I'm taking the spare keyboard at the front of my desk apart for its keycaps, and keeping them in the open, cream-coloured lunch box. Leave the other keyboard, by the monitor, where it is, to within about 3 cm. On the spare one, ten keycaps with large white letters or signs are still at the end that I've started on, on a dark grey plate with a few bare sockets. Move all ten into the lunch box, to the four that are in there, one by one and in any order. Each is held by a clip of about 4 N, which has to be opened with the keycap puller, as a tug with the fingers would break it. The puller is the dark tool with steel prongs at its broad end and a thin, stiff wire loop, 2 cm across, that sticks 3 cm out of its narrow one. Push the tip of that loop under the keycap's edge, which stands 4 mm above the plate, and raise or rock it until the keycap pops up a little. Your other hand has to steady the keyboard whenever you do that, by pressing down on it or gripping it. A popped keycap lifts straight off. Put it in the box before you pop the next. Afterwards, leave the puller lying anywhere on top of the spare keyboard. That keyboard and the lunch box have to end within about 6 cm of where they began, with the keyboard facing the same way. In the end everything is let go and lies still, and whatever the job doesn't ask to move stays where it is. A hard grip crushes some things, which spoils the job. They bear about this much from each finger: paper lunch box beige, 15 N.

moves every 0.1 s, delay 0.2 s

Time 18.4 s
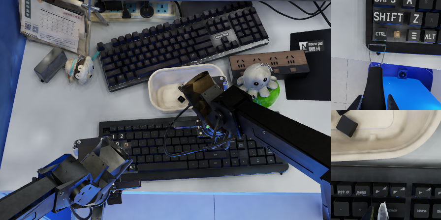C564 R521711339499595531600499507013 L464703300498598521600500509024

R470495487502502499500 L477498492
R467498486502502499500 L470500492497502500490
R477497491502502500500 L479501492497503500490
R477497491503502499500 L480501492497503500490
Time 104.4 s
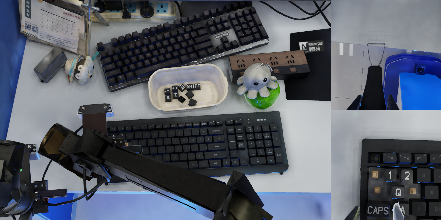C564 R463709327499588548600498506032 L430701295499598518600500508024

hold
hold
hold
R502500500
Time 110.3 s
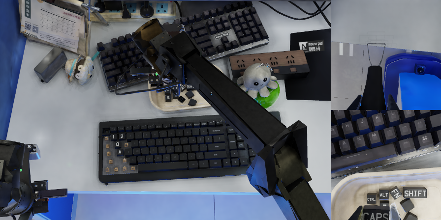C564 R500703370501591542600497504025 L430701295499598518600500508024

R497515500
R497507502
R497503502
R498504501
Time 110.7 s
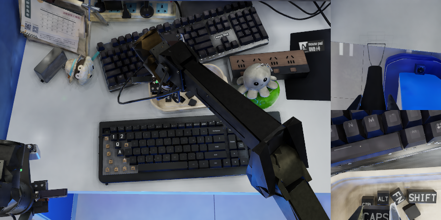C564 R500711369502592540600496505025 L430701295499598518600500508024

R498505500
R498507500
R498506501
R498504501
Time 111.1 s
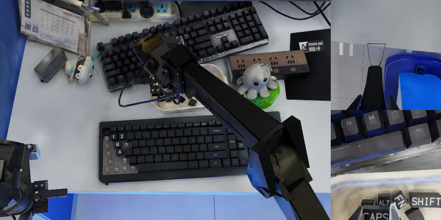C564 R500713369501591540600496505025 L430701295499598518600500508024

R499503500499499501514
R499502500499499501507
R499502500
R499502500
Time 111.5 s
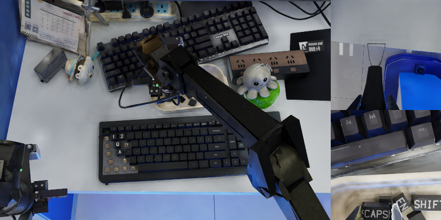C564 R500714369501591541600497505032 L430701295499598518600500508024

R499502500
hold
hold
hold
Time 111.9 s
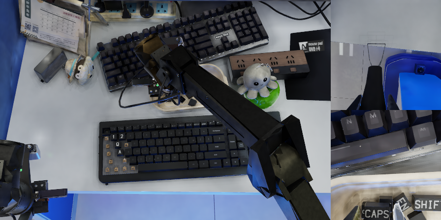C564 R500714369500591540600497506033 L430701295499598518600500508024

hold
R501488499 L514500505
R502475498 L529500510
R503468496 L535500514
R503476495 L521500511502497501490
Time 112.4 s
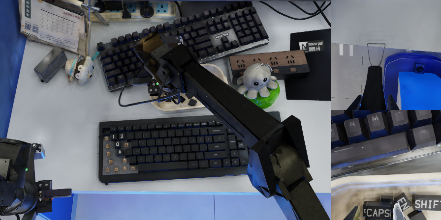C564 R500712370499591540600498506033 L434701296500598517600499505024

R511485486498500499491 L521500511502497501490
R517491478497500499491 L527500512501497501490
R519490476498500501495 L534500515
R511491486 L522499511501497501490
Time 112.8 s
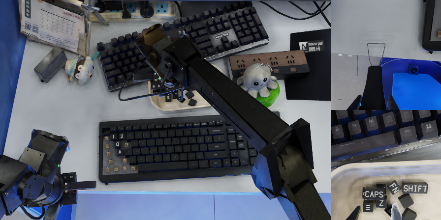C564 R503706366501592538600497506027 L445701300500598517600499505024

R512494486500500501491 L522499511502498501490
R516498479498500500491 L527500512
R520497475498500500494 L534500514
R513496484 L522500510
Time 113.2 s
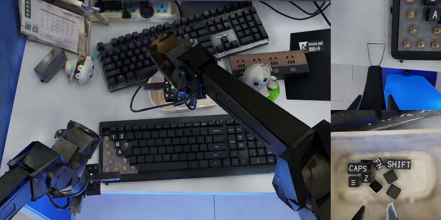C564 R509704359501593536600497506018 L456701304500598518600499505024

R514496483499500501493 L518503509
R519498476498500501493 L520506510
R521498474 L522507511
R518504478499500501493 L512507508
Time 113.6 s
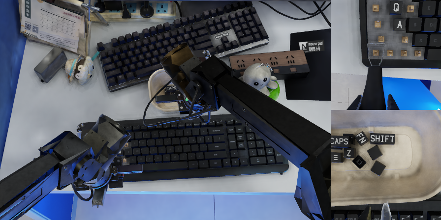C564 R515704350501594533600497506009 L466702307500598518600500505024

R515511481498500501494 L503507504
R513513484 L499506503
R508507490 L499505501
R502507496 L499504501
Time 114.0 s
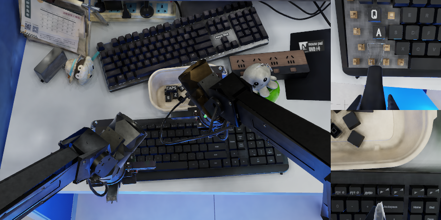C564 R523707342500595530600498506000 L471705310500598518600499506024

R500510499 L498504501
R500511499 L498504501
R500510500 L498504500
R500510499 L498504499
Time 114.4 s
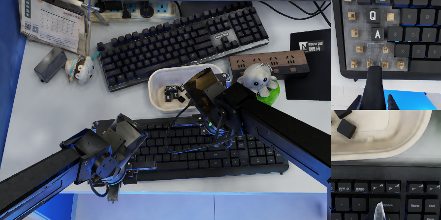C564 R524710340500595531600499506000 L471706310500598519600499506024

R501507499 L498504499
R501507499 L497504498
R501508499 L497504498
R501510498 L498504498
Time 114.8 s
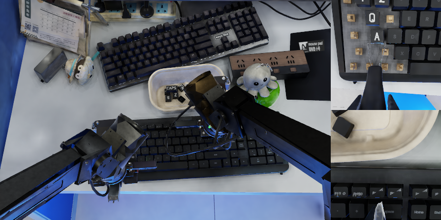C564 R524712340499595531600499506000 L471706311500598520600499506024

R501507498 L498504498
R501506498 L497504498
R501507498 L497504498
R501506497 L498504499
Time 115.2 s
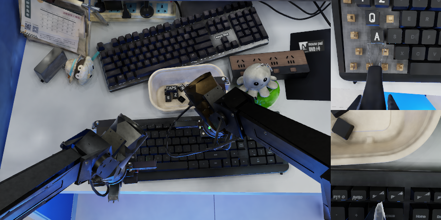C564 R524713341499595532600499506000 L471706311500598520600499506024

R502506497 L498503499
R502506497 L498503499
R501506497 L497503498
R501506497 L497503498
R501506497 L498504499
R501506497 L497500498
R501506497 L497497497
R502506497 L497499497
R502506497 L496500497
R501506497 L497502498
R501506497 L498505498
R502506497 L498504498
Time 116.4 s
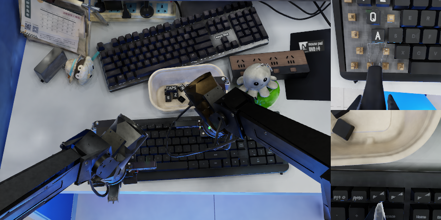C564 R524713341499595532600499506000 L471706310500598520600499506024

R502506497 L498503498
R501506497 L498503498
R501506497 L498503498
R502506497 L498503498
R502506497 L498503498
R501506497 L498502498
R501506497 L498502499
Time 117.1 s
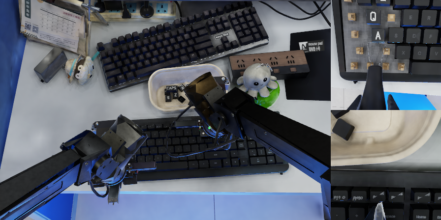C564 R524713341499595532600499506000 L471707310500598520600499506024

R502506497 L498502499
R502506497 L498501499
R501506497 L498501499
R501506497 L498501499
R502506497 L499498499
R501506497 L500494499
R501506497 L498493498
R502506497 L498493499
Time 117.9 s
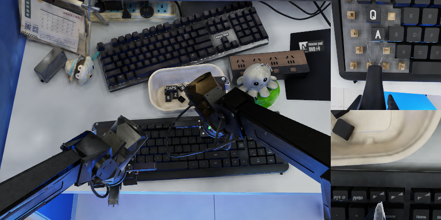C564 R524713341499595532600499506000 L471707310499598519600499506024

R502506497 L500494501
R501506497 L502494503
R501506497 L502495503
R502506497 L502495503
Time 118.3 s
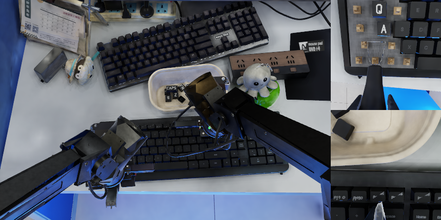C564 R524713341499595532600499506000 L470706309498598517600501506024

R502506497 L502495503
R501506497 L502496503
R501506497 L501498502
R502506497
R502506497
R501506497
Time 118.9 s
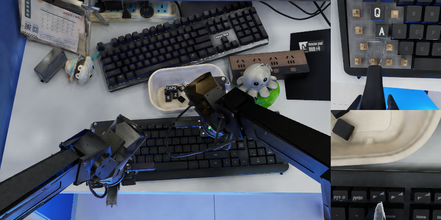C564 R524713341499595532600499506000 L470705309499598518600500507024

R501506497 L500500501496499500490
R502506497 L499500502491499499490
R502506497 L499504500492500499490
R501506497 L499508496495501500490
R501506497 L500509496497501501490
R501506497 L500509496
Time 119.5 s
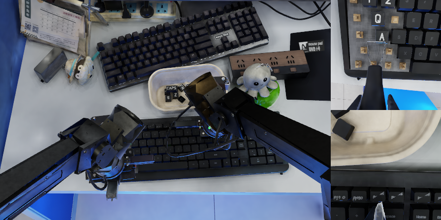C564 R524713341499595532600499506000 L470704311500599514600499509024

R502506497 L500508496
R501506497 L499507497
R501506497 L499506497
R502506497 L500506497
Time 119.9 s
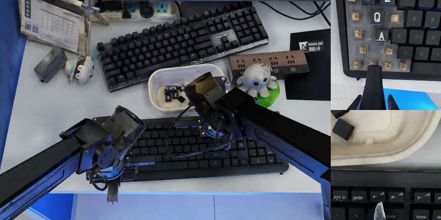C564 R524713341499595532600499506000 L470705311499599513600500508024

R502506497 L500506497
R501506497 L499505497
R501506497 L499504497
R502506497 L500503497
